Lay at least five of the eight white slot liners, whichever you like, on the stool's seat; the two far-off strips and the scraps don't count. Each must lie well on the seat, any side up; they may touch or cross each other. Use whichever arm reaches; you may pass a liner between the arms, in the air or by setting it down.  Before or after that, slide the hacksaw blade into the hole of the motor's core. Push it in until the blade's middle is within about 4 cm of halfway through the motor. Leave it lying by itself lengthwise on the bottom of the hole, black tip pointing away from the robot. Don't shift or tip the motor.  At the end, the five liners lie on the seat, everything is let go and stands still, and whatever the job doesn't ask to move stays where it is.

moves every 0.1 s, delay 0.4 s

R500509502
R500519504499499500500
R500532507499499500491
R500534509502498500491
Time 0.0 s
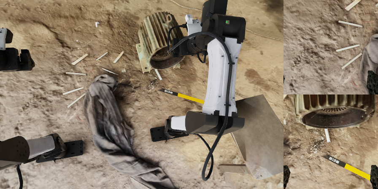C564 R554615357492587548598498518094 L399615330492589544598500518094

R499533511505497500495
R499530512508497500483
R499530513509496500483
R498530514509496500491
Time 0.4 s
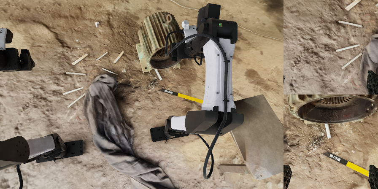C564 R554624358492590542598500518088 L399615330492589544598500518094

R498530514509496501483
R498530514510496502483
R497530513510495502491
R497530513511495503500
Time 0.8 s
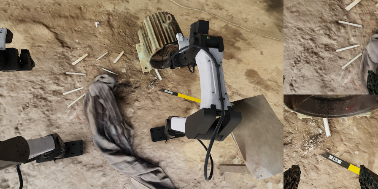C564 R555640358492591540598500520069 L399615330492589544598500518094

R496529515511494503500
R496529515511494503500
R494529518511494503500
R493531520510493503500
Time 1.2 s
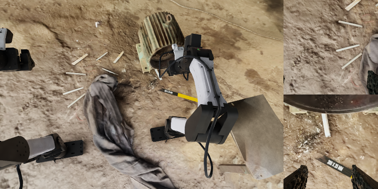C564 R554654359491591540597500522052 L399615330492589544598500518094

R492530520509493503500
R489531525507493502500
R487527528507492501500
R487523529507493501500
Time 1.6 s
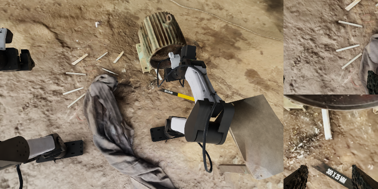C564 R554667360488589543596500526052 L399615330492589544598500518094

R486518524507493501500
R488513521506494501500
R488510518505494501500
R489509515503495501500
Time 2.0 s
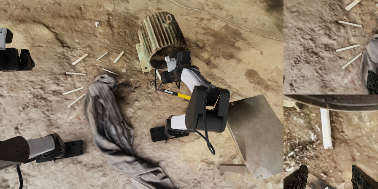C564 R552679365485589544595500531052 L399615330492589544598500518094

R490507513503495501500
R491503511503496501500
R492501512503496501500
R492501512503497501500
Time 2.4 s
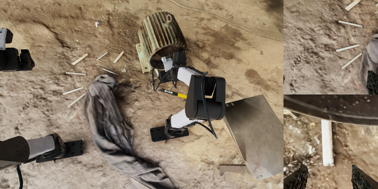C564 R551684370484588546594499534052 L399615330492589544598500518094

R492503512502497501500
R492502514503497501500
R493499513503497501500
R494495513504497501500
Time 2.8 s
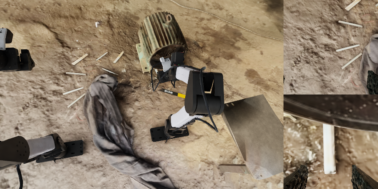C564 R549688371484588545593499536052 L399615330492589544598500518094

R495493512504498501500
R495493512504498501500
R495493511504498501500
R495493511503498501500
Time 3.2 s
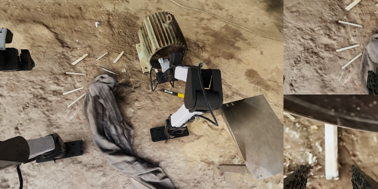C564 R548690372483588544593499537052 L399615330492589544598500518094

R496494509503498501500
R497496506
R497499502
hold
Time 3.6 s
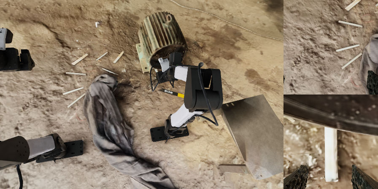C564 R548690373483588545593499537052 L399615330492589544598500518094

hold
hold
hold
hold
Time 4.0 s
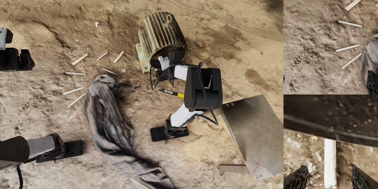C564 R547689375482587547592498538052 L399615330492589544598500518094

R505500491
R509501485500499500500
R511501479
R512501476
R510498479500499500500
R506501485
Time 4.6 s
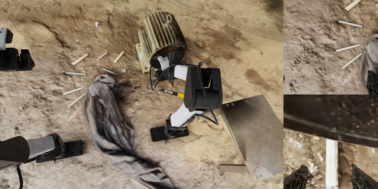C564 R547689375481586547592499540052 L399615330492589544598500518094

R504506487
R503509487
R503510489
R503510491
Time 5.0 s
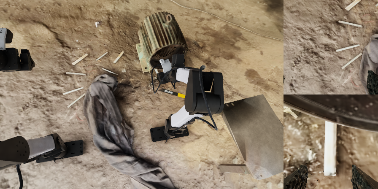C564 R549689371481586547591498541052 L399615330492589544598500518094

R504512491
R504514490
R504514489497501500500
R504511488497502500500
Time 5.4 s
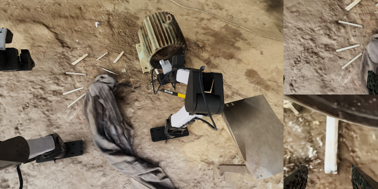C564 R549690371480586547591498542052 L399615330492589544598500518094

R504509489497502500500
R503509489497502500500
R503509488497502500500
R503507490497502500500
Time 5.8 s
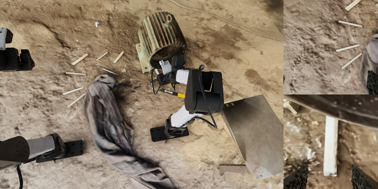C564 R549691371480586548591498542052 L399615330492589544598500518094

R503504495
R503502496
R502502496
R502502496
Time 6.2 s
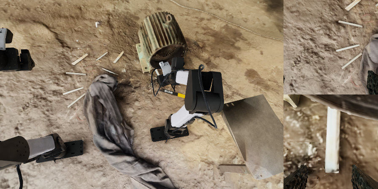C564 R549692369480586547591498542052 L399615330492589544598500518094

R502502496
R502502496499501499460
R502502496499501499460
R502502496498501499467
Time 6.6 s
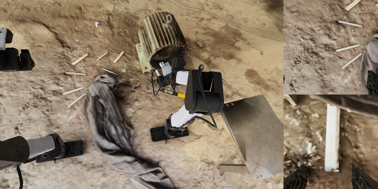C564 R550693369480586547591499542052 L399615330492589544598500518094

R502502497498501499486
R502503496498501499495
R500502497
R500502497
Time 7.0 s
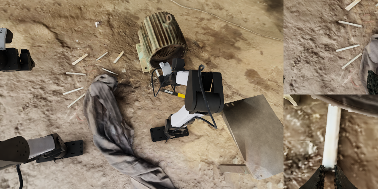C564 R549692369479585547591499542010 L399615330492589544598500518094

R500502498
R500493498
R500485497
R500471498
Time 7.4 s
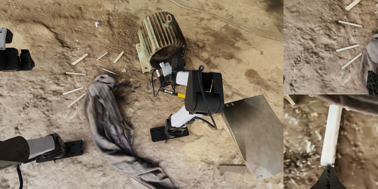C564 R550693369480586547591498541000 L399615330492589544598500518094

R500457501
R500459508
R499469510503499500500
R499484506
R499488506
R500486510503499500500
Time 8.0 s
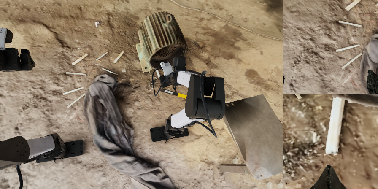C564 R550688366481588544591499541000 L399615330492589544598500518094

R500485512505499500500
R500487511505499500500
R499491507504499500500
R499493505
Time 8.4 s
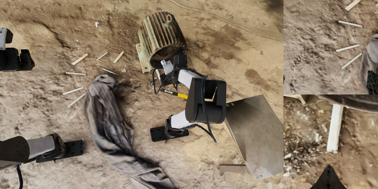C564 R550685365481588543591500541000 L399615330492589544598500518094

R499494504
R499496503
R499498502
hold
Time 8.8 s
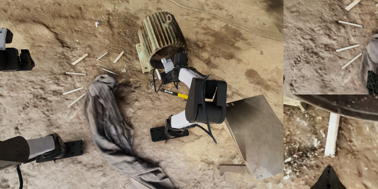C564 R550683367481588544591499541000 L399615330492589544598500518094

hold
R498500506501504502500
R497500511502509503500
R494505514503514503538
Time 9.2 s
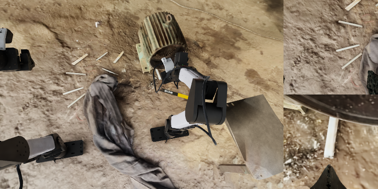C564 R550682368481587546591498541000 L399615330492589544598500518094

R493509515503517502538
R493514513501517501524
R498517506499514501500
R501521501497512500511
R502522499496511499511
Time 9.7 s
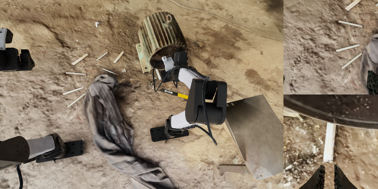C564 R549681370482585549594499535025 L399615330492589544598500518094

R500525497495510498505
R500527496494509498500
R500525496495509498500
R501523496496508498500
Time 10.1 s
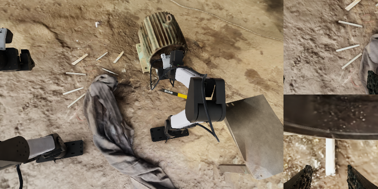C564 R548681374486584553597500526045 L399615330492589544598500518094

R502519496497507498500
R503517495497505498500
R503517494496504498500
R502518493496503499500
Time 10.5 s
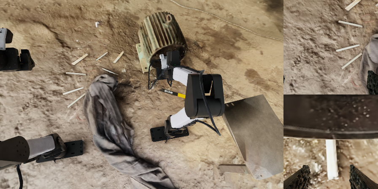C564 R547684374490585552598500520048 L399615330492589544598500518094

R502518493496503499500
R501515493496502499500
R501509495
R500504498
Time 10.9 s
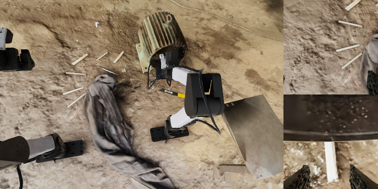C564 R547685375492585552598499517048 L399615330492589544598500518094

R501502499
R500502499
R500501499
hold
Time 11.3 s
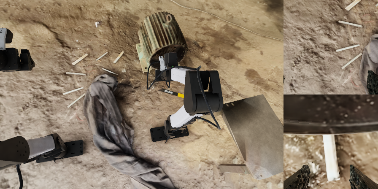C564 R547688373493587550599499515048 L399615330492589544598500518094

hold
hold
R503501495500493500500
R505501490500486500500
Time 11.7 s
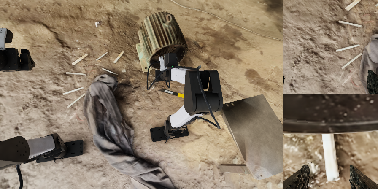C564 R547689373494587549599499515048 L399615330492589544598500518094

R504500491500486500500
R501500496502489501500
R496499500503491501500
R496500500502494502500
R497500502502496502500
R497502503502497502500
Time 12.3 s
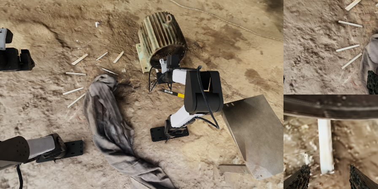C564 R549691371492588547598498521048 L399615330492589544598500518094

R498505502502497502500
R498508501501497502500
R498506501501497502500
R498505499
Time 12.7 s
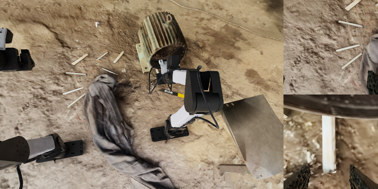C564 R549692370490588547597497525048 L399615330492589544598500518094

R499506496498498501500
R499506495498498501500
R499506494498498501500
R499506494497498501500
